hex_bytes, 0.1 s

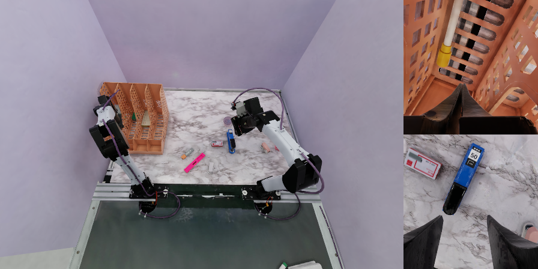R 221 768 476, -26 85 46, 87 0 50, 51. L -490 873 524, -24 95 22, 94 17 31, 0. Camera 939, 2 86 50, 100 -2 0

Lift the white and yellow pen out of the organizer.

8008008008008008006767FF8157F88098007F7FFF
